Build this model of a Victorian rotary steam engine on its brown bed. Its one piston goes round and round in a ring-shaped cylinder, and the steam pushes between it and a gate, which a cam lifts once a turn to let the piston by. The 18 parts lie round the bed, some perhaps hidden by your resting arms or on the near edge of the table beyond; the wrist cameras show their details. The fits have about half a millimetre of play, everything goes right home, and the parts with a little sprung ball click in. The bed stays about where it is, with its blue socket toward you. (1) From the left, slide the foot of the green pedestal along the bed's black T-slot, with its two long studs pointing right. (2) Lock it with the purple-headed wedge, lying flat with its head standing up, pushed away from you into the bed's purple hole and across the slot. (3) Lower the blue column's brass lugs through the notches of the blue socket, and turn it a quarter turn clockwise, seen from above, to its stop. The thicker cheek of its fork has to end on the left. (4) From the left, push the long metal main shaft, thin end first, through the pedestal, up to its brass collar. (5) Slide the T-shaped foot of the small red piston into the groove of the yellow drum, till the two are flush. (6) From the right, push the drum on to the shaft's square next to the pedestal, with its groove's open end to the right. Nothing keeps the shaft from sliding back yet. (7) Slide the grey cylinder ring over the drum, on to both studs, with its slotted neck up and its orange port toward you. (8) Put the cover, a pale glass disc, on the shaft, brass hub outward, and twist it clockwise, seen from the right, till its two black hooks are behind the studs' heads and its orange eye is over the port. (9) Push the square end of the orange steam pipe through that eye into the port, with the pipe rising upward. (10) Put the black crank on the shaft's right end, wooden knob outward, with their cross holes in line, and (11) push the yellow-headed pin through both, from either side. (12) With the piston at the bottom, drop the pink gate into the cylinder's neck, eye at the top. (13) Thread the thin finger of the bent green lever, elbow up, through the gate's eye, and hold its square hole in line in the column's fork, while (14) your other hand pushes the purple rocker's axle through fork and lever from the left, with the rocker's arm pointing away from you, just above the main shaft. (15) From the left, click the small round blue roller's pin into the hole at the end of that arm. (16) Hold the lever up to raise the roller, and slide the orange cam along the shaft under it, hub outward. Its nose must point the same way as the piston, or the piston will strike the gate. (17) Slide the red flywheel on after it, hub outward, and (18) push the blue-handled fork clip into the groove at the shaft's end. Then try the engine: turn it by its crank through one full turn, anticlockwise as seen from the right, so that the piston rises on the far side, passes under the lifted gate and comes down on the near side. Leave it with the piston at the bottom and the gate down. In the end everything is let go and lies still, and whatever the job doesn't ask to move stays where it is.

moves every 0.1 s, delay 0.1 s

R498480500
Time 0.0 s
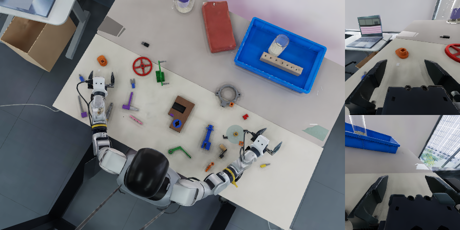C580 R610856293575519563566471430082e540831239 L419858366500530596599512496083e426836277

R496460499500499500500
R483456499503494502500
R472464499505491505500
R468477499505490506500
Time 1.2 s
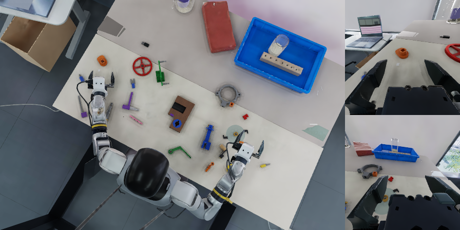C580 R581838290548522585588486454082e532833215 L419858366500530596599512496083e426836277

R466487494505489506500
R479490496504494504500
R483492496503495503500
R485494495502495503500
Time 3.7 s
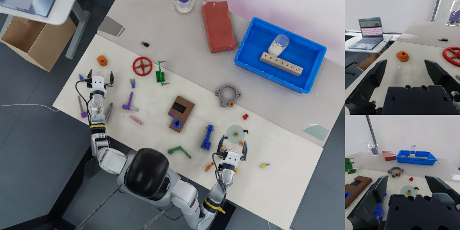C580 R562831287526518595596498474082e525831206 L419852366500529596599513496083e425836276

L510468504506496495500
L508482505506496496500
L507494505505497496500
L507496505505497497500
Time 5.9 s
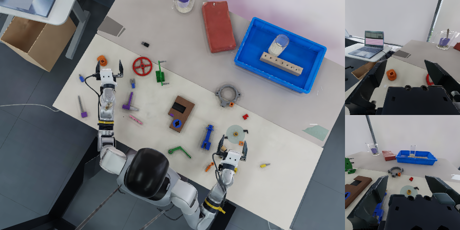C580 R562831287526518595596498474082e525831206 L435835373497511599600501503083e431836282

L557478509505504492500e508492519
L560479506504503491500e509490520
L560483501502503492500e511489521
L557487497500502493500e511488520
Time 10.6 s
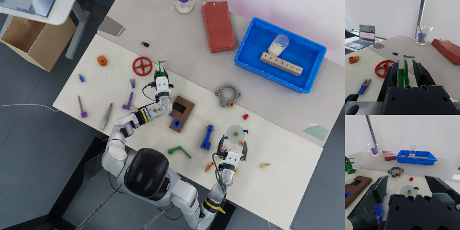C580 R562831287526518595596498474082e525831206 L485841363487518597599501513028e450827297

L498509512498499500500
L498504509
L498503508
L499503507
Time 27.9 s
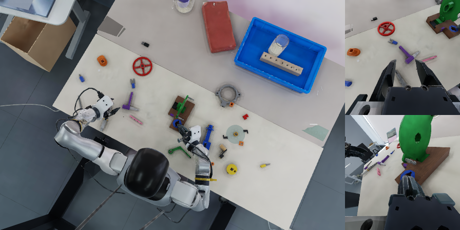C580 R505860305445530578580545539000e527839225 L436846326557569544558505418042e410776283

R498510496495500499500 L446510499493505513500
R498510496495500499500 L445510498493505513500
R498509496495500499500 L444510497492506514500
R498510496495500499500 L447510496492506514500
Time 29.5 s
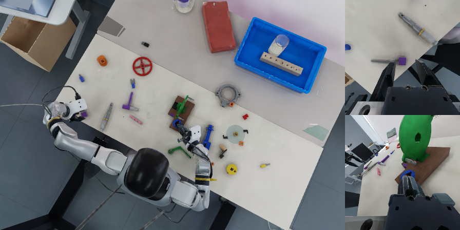C580 R505860305445531578580545539000e527838225 L401856316539592508532495405042e404789282

R498510496495500499500 L484498500500500506500
R498510496495500499500 L485496501501499505500
R498510496495500500500 L488495503501498504500
R498509496496500500500 L489495503501498504500
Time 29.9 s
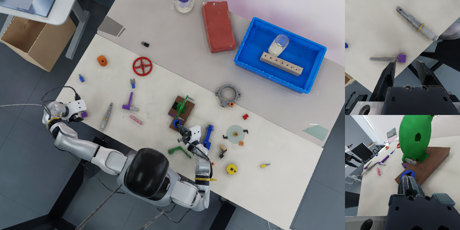C580 R505860305445531578580545539000e527838225 L400857316538592506530494405042e404790282

R498509496496500500500 L489496503501498504500
R498509496496500500500 L489496503502498504500
R498510496495499500500 L491496502501498503500
R498510495495499500500 L495498501
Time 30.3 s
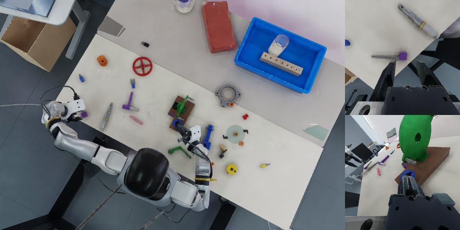C580 R505860305445531578580545539000e527838225 L398856316535593506531495405042e404790282

R498510496495500500500 L497498502
R498510496495500499500 L499499501
R498510496495500499500 L500499501
R498510496495500499500
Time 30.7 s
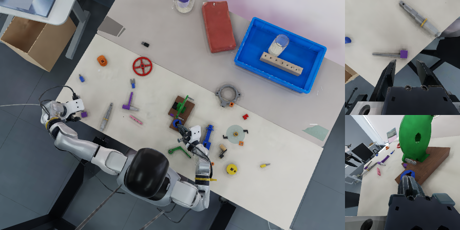C580 R505860305445531578580545539000e527838225 L397856316534594507532496405042e404790282

R498509496496500500500
R498509496496500500500
R498509496496500500500 L488501509499501507500
R498510495495500500500 L475502517497501513500
R498510495495500500500 L475503513496501513500
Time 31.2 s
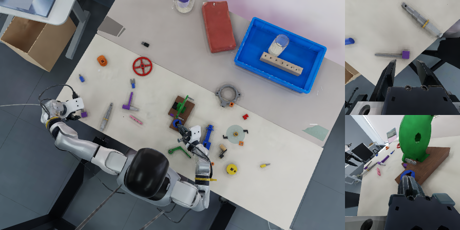C580 R505860305445531578580545539000e527839225 L396856320531595508530498405042e405792283

R498510496495499500500 L474502506494500517500
R498510496495500499500 L476501504493500520500
R498510496495500499500 L483503506493501522500
R498510496495500499500 L485504504492501523500
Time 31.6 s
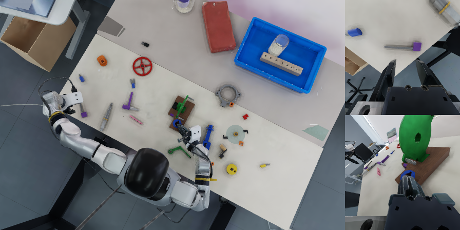C580 R504860305445531578580545539000e527839225 L389856325512599503531499405042e406795286

R498509496496500500500 L492505499491502523500
R498510496496500500500 L497504499493502522500
R498510496495500500500 L503503496493503523500
R498510495495499500500 L509503496494503522500
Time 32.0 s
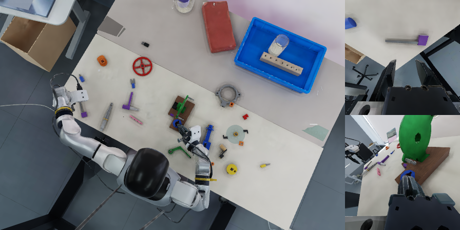C580 R505860305445531578580545539000e527839225 L388857325488599494529498404042e407792288

R498510496495499499500 L515501494494503523500
R498510496495500499500 L518500492495503523500
R498510496495500499500 L514499495497503516500
R498509496495500500500 L514499496499503511500
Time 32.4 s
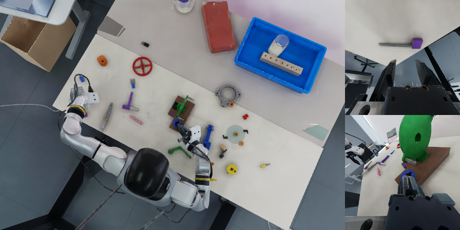C580 R504860305445531578580545539000e527838225 L394858322465593487527497404042e408791289

R498509496495500500500 L513498497500502508500
R498510496495500500500 L515499498500503508500
R498510496495500499500 L513499499500503506500
R498510496496500499500 L511498500500503505500
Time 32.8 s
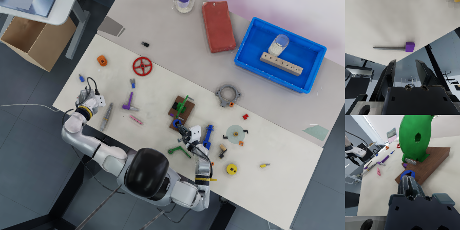C580 R505860305445531578580545539000e527838225 L397858319457589485527497404042e409793290

R498510496496500499500 L510498501501503504500
R498509496496500500500 L511499501501503504500
R498510495495499500500 L511499502501503504500
R498510495495499500500 L511499502501503504500
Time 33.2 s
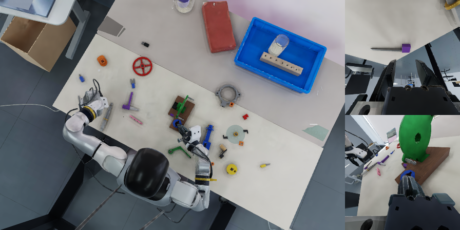C580 R505860305445531578580545539000e527839225 L400858318454587484528497404042e409794291

R498510496495500500500 L507498503502503503500
R498510496495500499500 L505498504502503501500
R498510496495500499500 L504498506502504500500
R498510496495500499500 L503498506502503500500
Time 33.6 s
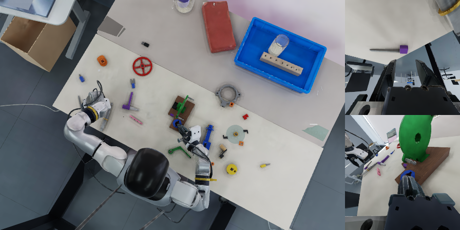C580 R505860305445531578580545539000e527838225 L401858317451586483528497404042e410795292

R498509496495499500500 L504498506502503500500
R498509496495499500500 L504498506502503500500
R498510496495500500500 L503499505502503500500
R498510496496500499500 L502500503
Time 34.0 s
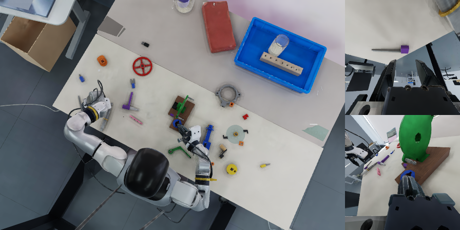C580 R504860305445531577580545539000e527838225 L401857318451586485526498403042e410795292

R498510496496500499500 L502500502
R498510496496500500500
R498510495495500500500
R498510495495500500500
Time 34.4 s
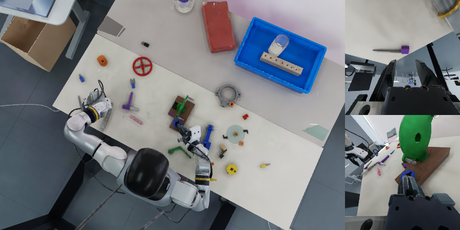C580 R504860305445531578580545539000e527838225 L402857318451586486525498403042e410795292

R498510496495500499500
R498510496495500499500
R498510496495500500500 L498507500500499499500
R498509496495500500500 L496513499
R498510496495500500500 L497512498
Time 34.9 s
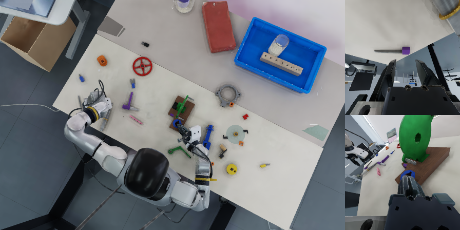C580 R504860305445531578580545539000e527838225 L402859319451586487524499403042e410796292

R498510496495500499500 L496511497498498498500
R498510496495500499500 L496511498499498498500
R498510496495500499500 L495513497
R498509496495500500500 L497508497
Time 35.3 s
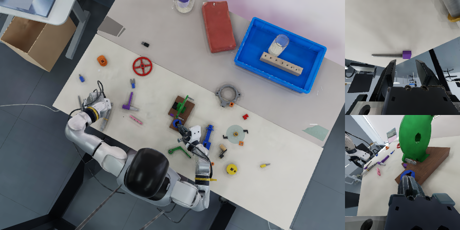C580 R504860305445531578580545539000e527838225 L400863318452587486525498403042e410798292

R498509496495499500500 L497507497
R498510496495499500500 L497507497
R498510496496500499500 L497509497
R498510496496500499500 L497509497
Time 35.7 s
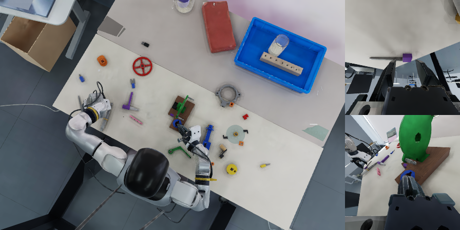C580 R504860305445531577580545539000e527838225 L400865318452587487525499403042e410799292

R498510496496500500500 L497508497
R498510495495500500500 L497505496
R498510495495500500500 L498502497
R498510496495500499500 L498501497498499499460
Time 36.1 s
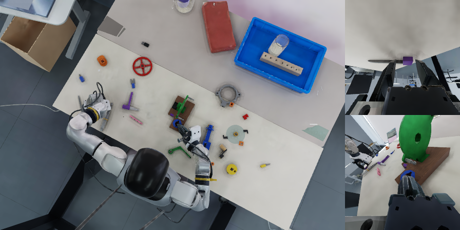C580 R504860305445531578580545539000e527838225 L399867318453587487525499403042e410800292

R498510496495500499500 L499501497498499499460
R498510496495500500500 L499500497499498500472
R498509496495500500500 L499500497499499500479
R498509496495500500500 L499500498499499500479
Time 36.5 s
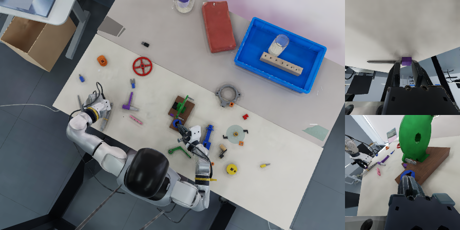C580 R504860305445531578580545539000e527838225 L399867318453587486526498403022e410800292

R498510496495500499500 L499500499499500500479
R498510495495500499500
R498510496495499499500
R498509496496499500500
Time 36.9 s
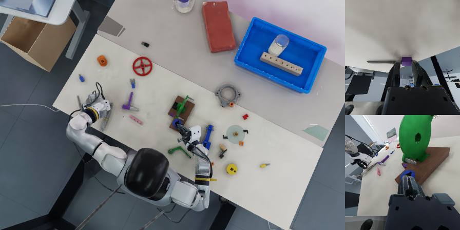C580 R504860305445531578580545539000e527838225 L399867318453587485526498403022e410800292

R498510495495499500500
R498510496496500500500
R498510496495500500500
R498510496495500499500
R498510496495500499500
R498510496495500499500 L509482501500501496490
R498509496495500500500 L518464502499503493490
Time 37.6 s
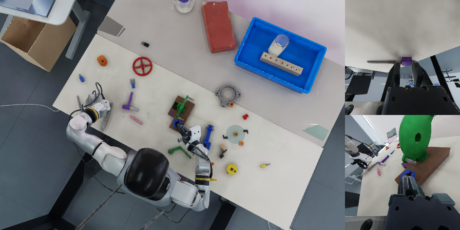C580 R504860305445531578580545539000e527838225 L399867318453587485526497404022e410799292

R498509496495500500500 L531463505499505488490
R498510496495500500500 L540475506499507485490
R498510496495500499500 L538485505499506485490
R498510496496500499500 L538487504500506484490
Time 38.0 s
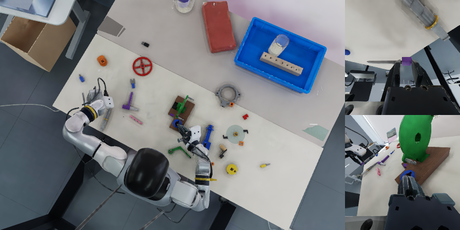C580 R504860305445531578580545539000e527838225 L409855319466593485520492402022e409792291

R498510496495500499500 L542488503500507482490
R498509496495500500500 L533490502500506486490
R498510495495499500500 L535491501500506485490
R498510496496499500500 L538491500500507483490
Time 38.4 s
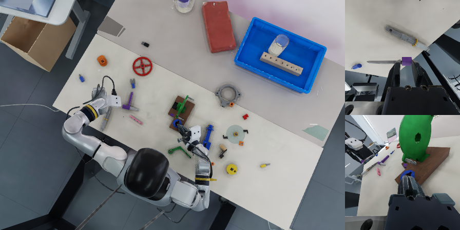C580 R504860305445531578581545539000e527838225 L420853319481597485513487402022e409790291

R498510496496499499500 L532492501500506486490
R498510496495500499500 L534493500501506484490
R498510496495500499500 L538493499501507482490
R498510496495500499500 L532494499501506485490
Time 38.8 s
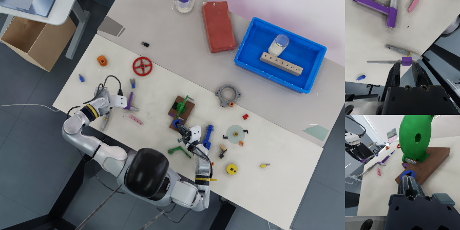C580 R504860305445531578580545539000e527838225 L432851318498599483503483401022e409790291

R498509496495500500500 L532495497500506485490
R498509496495500500500 L536496495500506483490
R498510496495500500500 L544497492499508479490
R498510496495500499500 L546498490499509477490
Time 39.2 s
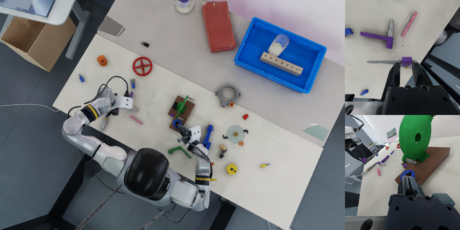C580 R504860305445531578580545539000e527838225 L443850316515597481494482402022e409790291

R498510496495500499500 L546499489499509477490
R498510496495500499500 L545499487499509476490
R498510496495499500500 L545501486499508476490
R498509496495499500500 L544502484500508476490
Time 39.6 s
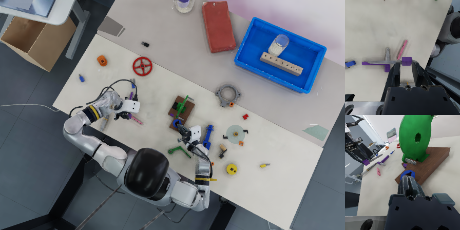C580 R504860305445531578580545539000e527838225 L456851311537590476480482404022e410793292

R498510495495500500500 L543503483500508476490e503512504
R498510495495500499500 L542503481500509477490e503515504
R498510496496500499500 L540507478498509477490
R498510496496500499500 L538509478498508477490
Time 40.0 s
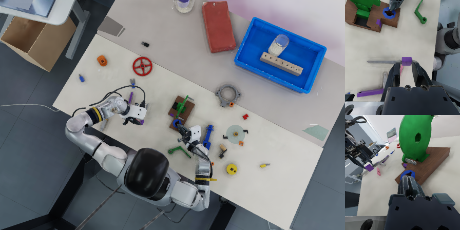C580 R504860305445531578580545539000e527838225 L470854304556576469466487407022e410799292

R498509496496500500500 L531511479500507479490
R498510495495500500500 L526510482501506483490
R498510495495500500500 L521509484501505486490
R498510495495500500500 L515505489501503490490
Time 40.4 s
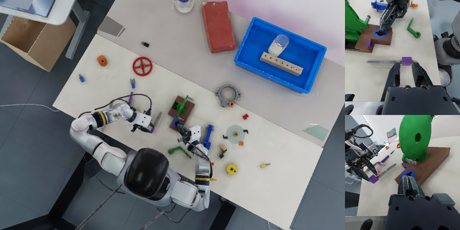C580 R504860305445531578580545539000e527838225 L479858297568563463458492410022e412808292

R498510496495500500500 L513505493501502491490
R498510496495500500500 L513504495501502492490
R498510495495499500500 L513504496500502492490
R498510495495500500500 L510503496500502494490
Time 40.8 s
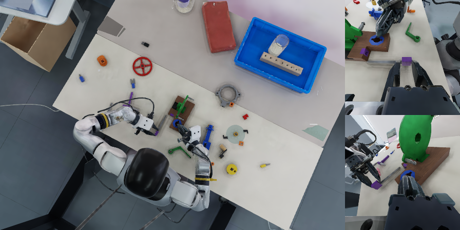C580 R504860305445531578580545539000e527838225 L483861295573557461455496411022e414813292

R498510496495500499500 L510502496500501495490
R498510496495500499500 L509502496500502495490
R498510495495500500500 L510502496500502494490
R498509495495499500500 L509502497500501494490
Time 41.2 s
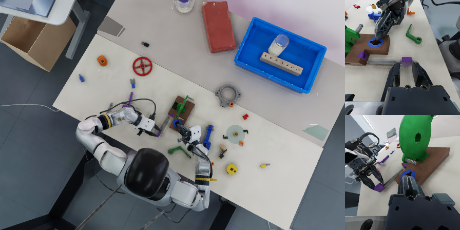C580 R504860305445531578581545539000e527838225 L486862294575553460454498411022e415816292

R498510496495499500500 L506500497500501496490
R498510495495500499500 L504498498
R498510495496500500500 L504497498
R498510496496500500500 L504497498
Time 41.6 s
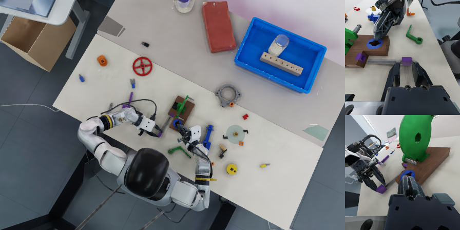C580 R504860305445531578581545539000e527838225 L486863293575552460453499412022e416817291

R498510496495499500500 L504497498
R498510495495499500500 L504496498
R498510495495499499500 L503497499
R498510496495500499500 L503497499
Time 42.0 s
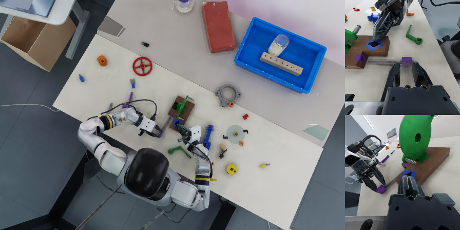C580 R504860305445531578580545539000e527838225 L487863293575551459453499412022e416817291

R498510496495500499500 L502498500
R498510495495500500500
R498509496495500500500
R498509496495500500500
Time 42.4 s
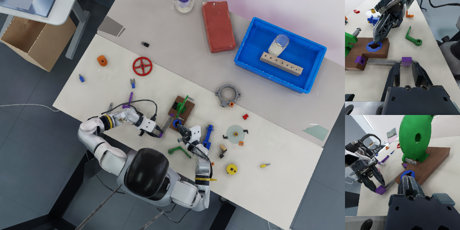C580 R504860305445531578580545539000e527838225 L487862293576551459453500412022e416818291

R498510495495500499500
R498510495495500499500
R498510496495500499500 L501497501500500497490
R498509496496499500500 L502494502500499494490
R498510495496499500500 L501495502500499495490
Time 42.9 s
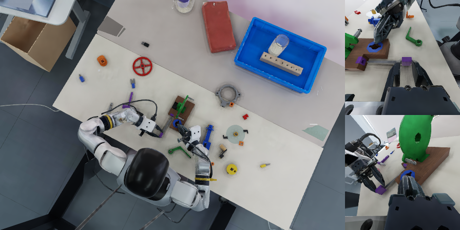C580 R504860305445531578581545539000e527838225 L488861293577549459453501412022e416818291

R498509496496499500500 L500498502
R498510496495500500500
R498510495495500499500
R498510496495500499500
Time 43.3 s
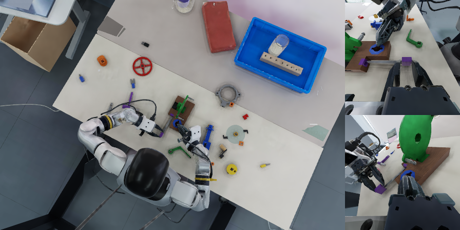C580 R504860305445531578580545539000e527838225 L488861293578548460453502412022e416818291

R498510496495500499500
R498510496495500500500
R498509496495500500500
R498510495495500500500
R498510496495500499500
R498510496495500499500 L500500501
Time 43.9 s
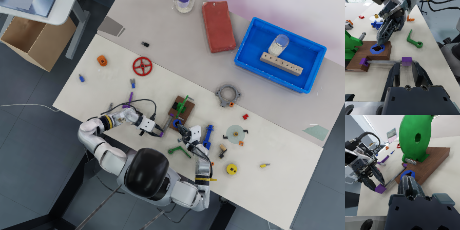C580 R504860305445531578580545539000e527838225 L488861294579547460454502411022e416818291

R498510496495500499500 L501500503
R498509496495499500500 L502500504
R498509495495499500500 L503500505
R498510495495500500500 L503499505
R498510496496500499500 L502500504
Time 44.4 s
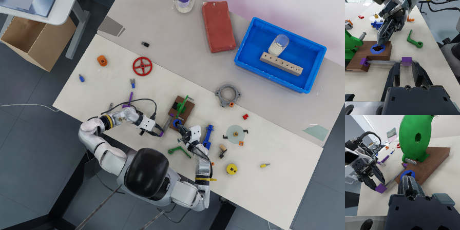C580 R504860305445531578580545539000e527838225 L488861294578547459453501412022e417818291

R498510496496500499500 L501500504
R498510495495500500500 L501500504
R498510495495500500500 L501500504
R498510495495500500500 L501500504
R498510496495500500500 L501500503
R498510496495500500500
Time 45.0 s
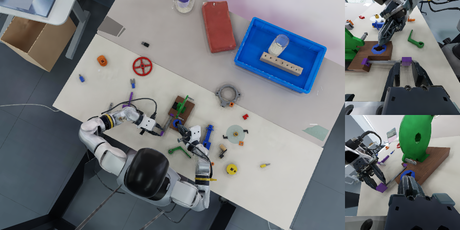C580 R504860305445531578581545539000e527838225 L488861295579547460454502411022e417819292

R498510495495500500500
R498510495495500499500
R498510496495500499500 L501499501500501501490
R498510496495500500500 L503499504
R498509496496499500500 L503499505500502501490
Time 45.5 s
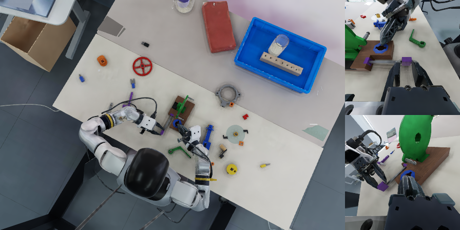C580 R504860305445531578581545539000e527838225 L489861296578548460454502411022e418819292

R498510495496499500500 L503500505
R498510495495500500500 L503500507
R498510496495500500500 L504500506
R498510496495500499500 L504500507
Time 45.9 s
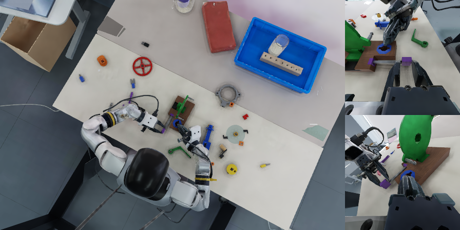C580 R504860305445531578580545539000e527838225 L490861298578548459453502412022e420819293

R498510495495500499500 L503500507
R498510495495500499500 L503500507
R498510496495500500500 L503500507500500500514
R498510496495500500500 L504499507
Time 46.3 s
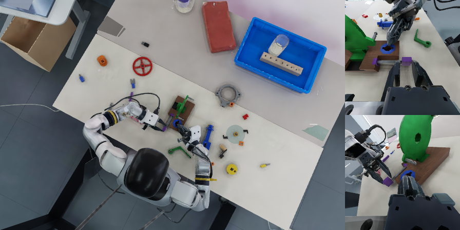C580 R504860305445531578581545539000e527838225 L491861300577548459452502412022e421820294

R498509495495500500500 L504499507
R498510495495499500500 L503500507499500500492
R498510496495499500500 L503500508499499500491
R498510495495500499500 L504500510500499500494
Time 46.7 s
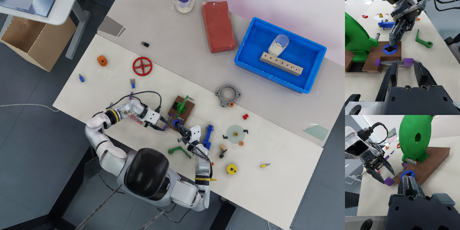C580 R504860305445531578580545539000e527838225 L492861302577548458452501412026e423820295

R498510495495500499500 L504499510
R498510496495500499500 L504500509
R498510496496499500500 L503500508
R498510495496499500500 L504499508
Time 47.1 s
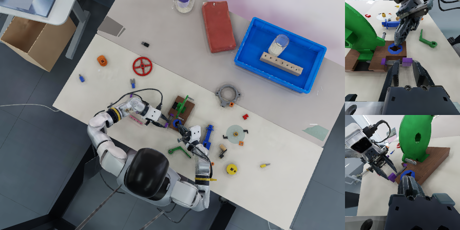C580 R504860305445531578581545539000e527838225 L494861305577548459452501412026e425821297

R498510495495500500500 L504498508
R498510496495500500500 L504497508
R498510496495500500500 L504497508
R498510496495500499500 L504497508
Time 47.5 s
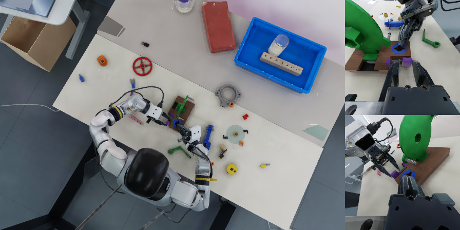C580 R504860305445531578580545539000e527838225 L495860307577548459452501412026e427821298

R498510495495500499500 L504498508
R498510495495500500500 L503498508
R498509496495500500500 L504498508
R498510496495500500500 L504498508
